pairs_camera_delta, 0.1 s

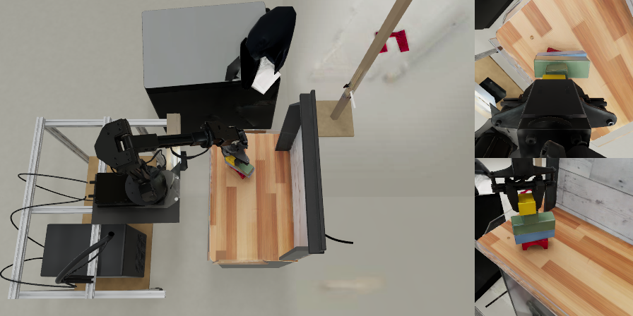R -12 -2 1100, -1 31 95, 81 56 -18, 29. Camera 1185, 0 -30 -95

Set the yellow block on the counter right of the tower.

position x=+4 y=+9 z=-28 rotation rx=+0.3 ry=+1.0 rz=-0.4 grip=-12
